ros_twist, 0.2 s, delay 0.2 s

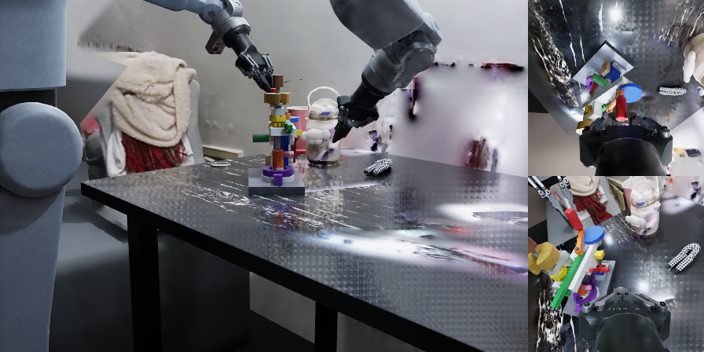R 619 -140 109, 8 69 -72, 88 -38 -28, 0. L 597 40 200, 6 -71 -70, 99 11 -3, 22. Camera -278 -1018 304, 61 76 -22, 78 -62 0

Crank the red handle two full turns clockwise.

right_twist: {linear: {x: 0.000, y: 0.000, z: 0.000}, angular: {x: 0.00, y: 0.00, z: 0.00}}
right_gripper: {position: 0.000}
left_twist: {linear: {x: 0.001, y: 0.002, z: -0.002}, angular: {x: 0.00, y: 0.00, z: 0.00}}
left_gripper: {position: 0.000}
